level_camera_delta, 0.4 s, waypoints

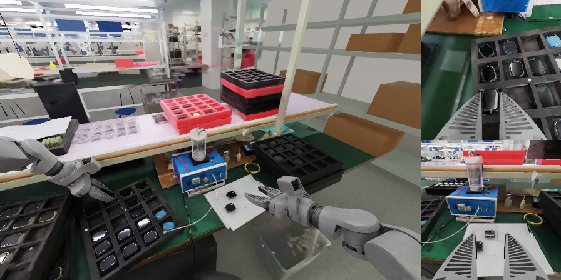R 176 518 473, -45 47 76, 86 0 51, 61. L -453 599 529, 32 89 31, 56 9 -83, 35. Base. Camera 671, 0 51 86, 100 0 0

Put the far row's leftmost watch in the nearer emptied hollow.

R500500500500500500501 L553499428495501498497 B500500500
